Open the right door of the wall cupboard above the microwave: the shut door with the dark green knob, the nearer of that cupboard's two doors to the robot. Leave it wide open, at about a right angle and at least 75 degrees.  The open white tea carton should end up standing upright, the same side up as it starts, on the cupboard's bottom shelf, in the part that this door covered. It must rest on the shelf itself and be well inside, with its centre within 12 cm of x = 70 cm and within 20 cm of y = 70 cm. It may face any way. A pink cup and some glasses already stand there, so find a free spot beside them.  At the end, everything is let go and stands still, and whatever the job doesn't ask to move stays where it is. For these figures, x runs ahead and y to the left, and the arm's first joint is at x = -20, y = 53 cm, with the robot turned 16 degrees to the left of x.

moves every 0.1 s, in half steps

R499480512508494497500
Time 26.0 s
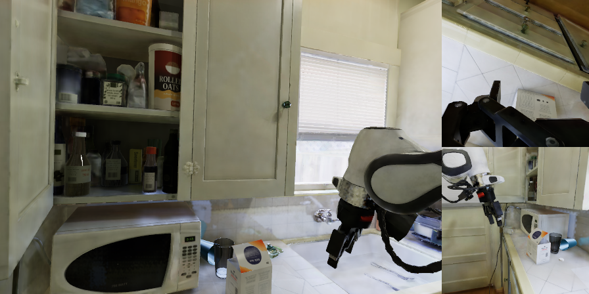C501 R580574389492597525423509437088e641489270

R499458524515486494500
R498420548530474487500
R496386566540464483500
R495354582551456478494
R495336592557450474494
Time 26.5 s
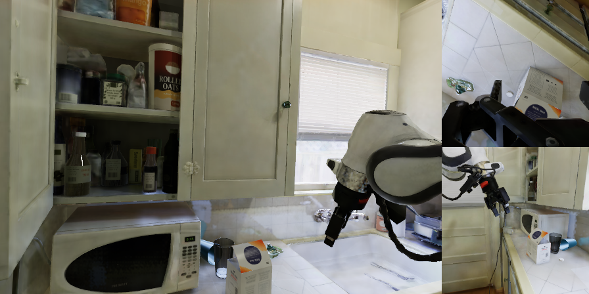C501 R579562397493592539434525429087e642489268

R495326598562446473492
R497324598562446471500
R498324600562446471495
R502324603562446469500
R502326605562446469495
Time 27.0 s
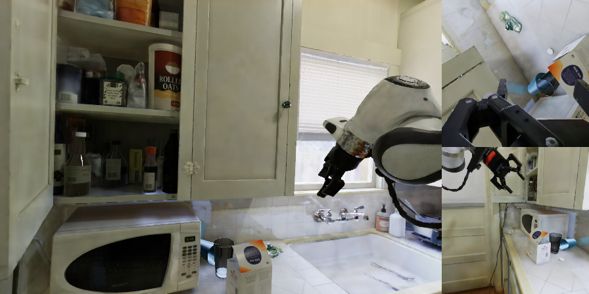C501 R578527416487569571469566431076e644490268

R498326604562446469500
R492328606560444469495
R487330609560444469500
R485328611562446469495
R483328613562446469500
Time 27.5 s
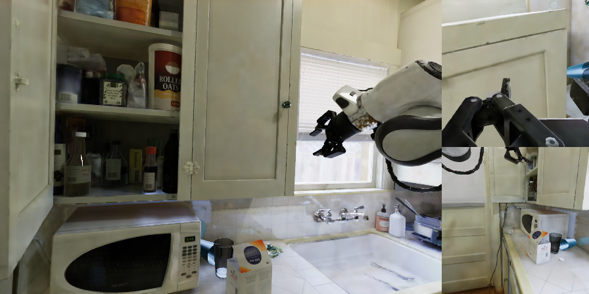C501 R578496433469541586503591458069e649488279

R483328613562448467495
R481326611562448467500
R482340601558454470495
R486352589553458476500
R490380569542466483500
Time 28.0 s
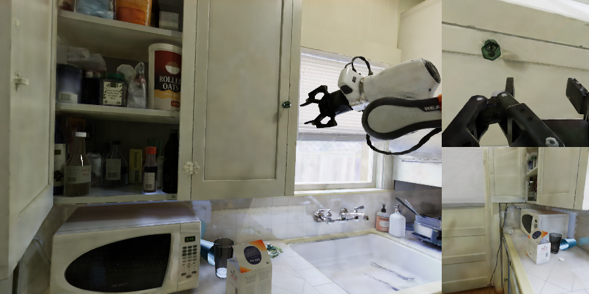C501 R575469451447518583527596496062e661490303

R494402552534474486500
R500436532521484492500
R502462518511490495500
R503480508504494496500
R503488506
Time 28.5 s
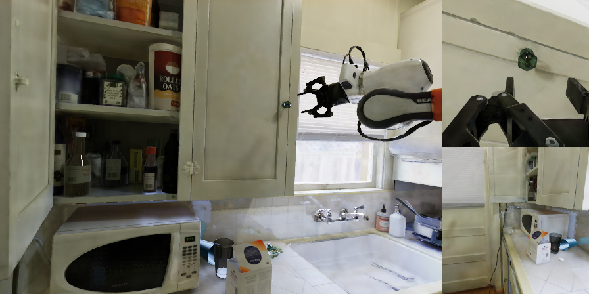C501 R574460456441510580530595510062e665494315

R504492504
R505494507
R504494504
R504496502
hold
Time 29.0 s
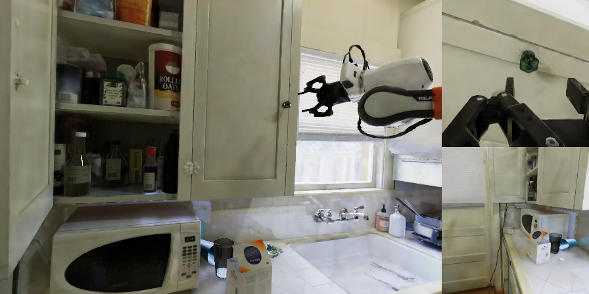C501 R575459456440511579531595510062e666495316

hold
hold
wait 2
R483500522500502500494
R473500541500502500494
R465498554
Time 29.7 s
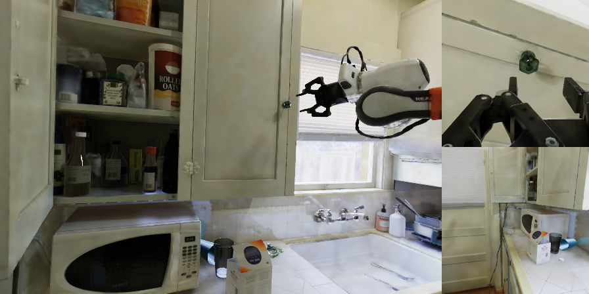C501 R573460458439512579531595510056e666495318

R465494556
R470490549
R477486542
R484484536
R488484531
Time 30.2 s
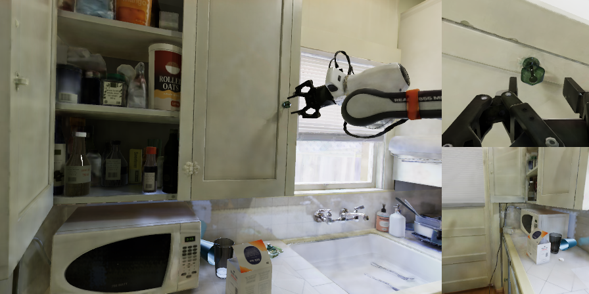C501 R568460465439513578531595509056e661494325

R491486527
R491488525
R491488525
R491488523
R496488518504504500460
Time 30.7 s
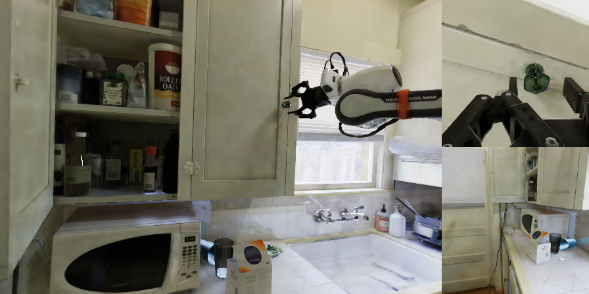C501 R566460469439513578531595509054e658494328

R498488514504504500460
R501488510502504502460
R501490508502504502460
R501490506502504502465
R503496506502504500471
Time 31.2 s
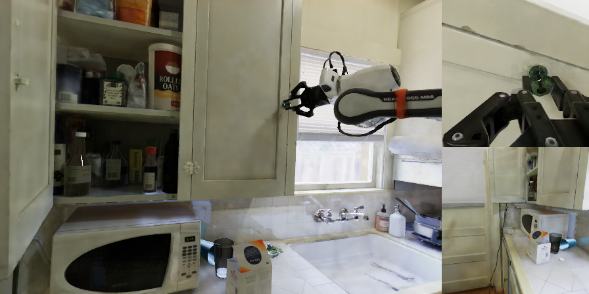C501 R565459469439512578531595510029e658493329

R503496506502504500471
R503496506502504500471
R503496506
R503496506
R503496506
R503496506
R503496506
R503496506
R503496506
R503496506
R503496506
R503496506
R503496506
R503496506
R505496491500506500490
R509498477500508500490
R514498445498510500490
R520498416496514500490
R520498380494518499490
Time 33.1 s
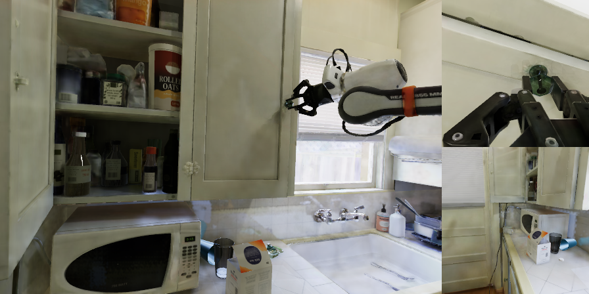C501 R567459463441514580532594507029e658491321

R519498355492520499490
R509498334492522499490
R501498321492522501490
R486498311492522503490
R475498302492520503490
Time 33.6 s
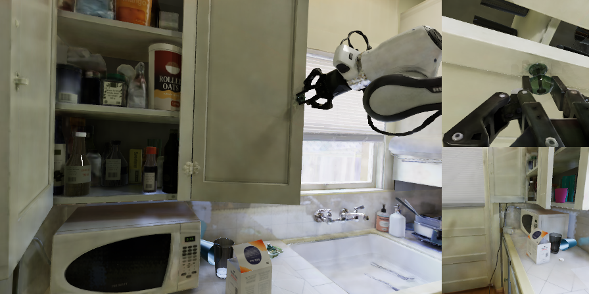C501 R568459436453521586533594495029e656488293

R459498298491518505490
R445498298493518505490
R430498307495518505490
R419498315497520506490
R407498330497520506490
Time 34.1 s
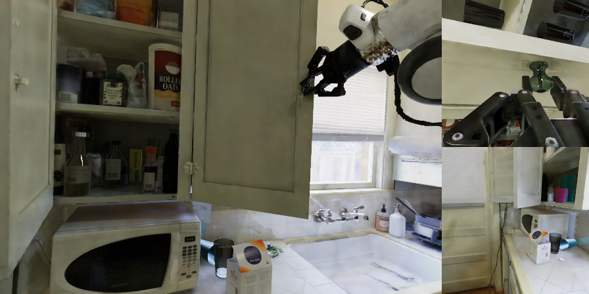C501 R557459402463528589530594482029e655493271

R401498346499522506490
R391498361497522508490
R388500374497524508490
R380500387495526509490
R377500399493528509490
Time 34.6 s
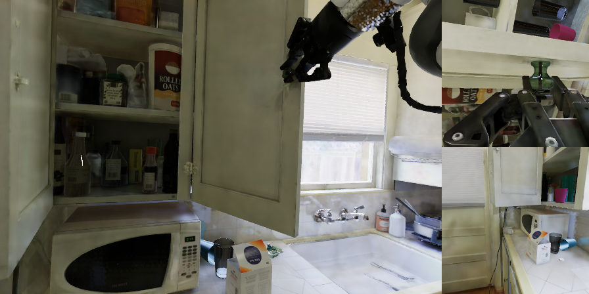C501 R535459374471529591523595477029e645494262

R369500410493528509490
R361500417491528511490
R363500432493526511490
R366500442493522511490
R388500459493518511490
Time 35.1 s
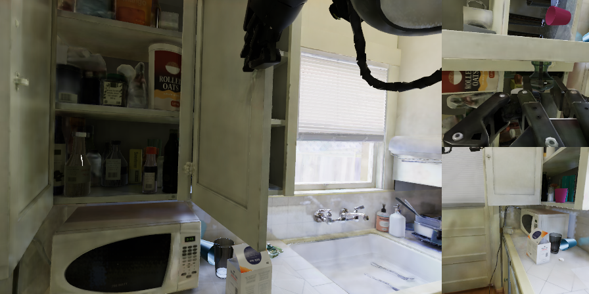C501 R511459360482530594516595472029e626490262

R407502471493514509490
R439502485495510507490
R464502494495508505490
R482502500498506504490
R490502503498506504490
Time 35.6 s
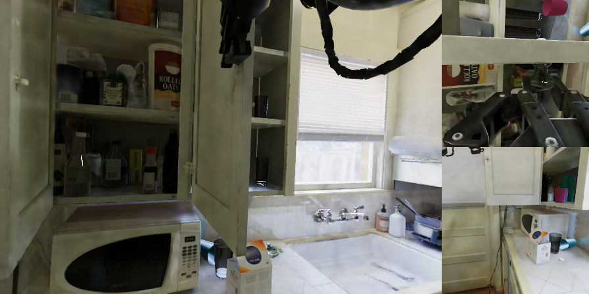C501 R502459356484532593513594470029e618487265

R492502503500506504490
R492502503500506504490
R494502503500506504490
R498502504500506504490
R499502506
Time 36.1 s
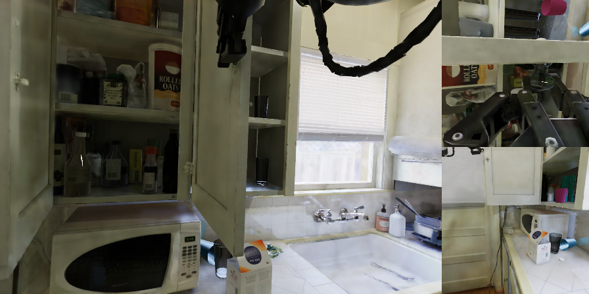C501 R501459356485533593512594469029e616487266

R503502506
R505502507
R505502507
R505502507
R505502507
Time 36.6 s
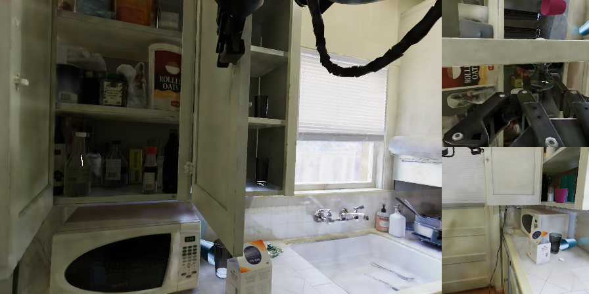C501 R501459356486533593510594469029e616487266

R505502507
R503502506
R503502506
R503502506
R503502506
R503502506
R503502506
R502500502500500498520
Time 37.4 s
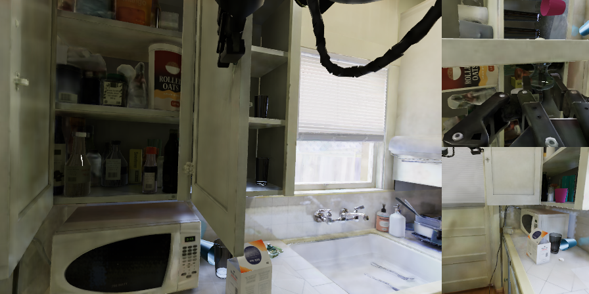C501 R501459356486533593509594468029e616487266

R500498500500500500520
R501494488500500500520
R497490473500498498513
R499478439500494498505
R502468410500494498500
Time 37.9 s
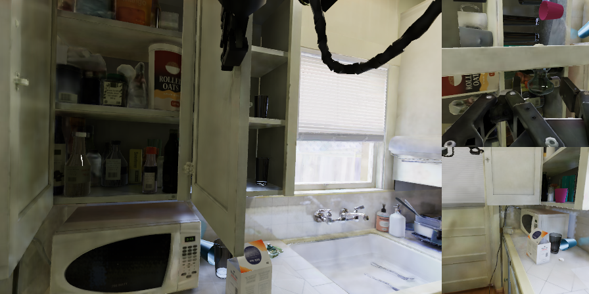C501 R503458355489533594507594468049e617488265

R543474410489486505500
R584486421477480511500
R629506465463472520500
R659526504455468523500
R665550535451464526495
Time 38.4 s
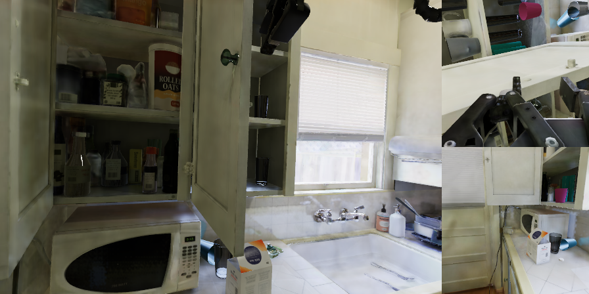C501 R523455349478548585497587451048e633490263

R657566550452462529495
R642582561456460531495
R631592566460460532500
R614604572462460532500
R602612576464460532500
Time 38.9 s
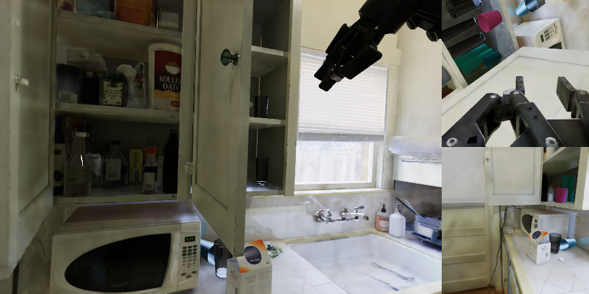C501 R554469366458565563490566425042e659498267

R583620582468462533495
R568624586470462531495
R558624589472464531494
R554622591474464531500
R550618592474466533495
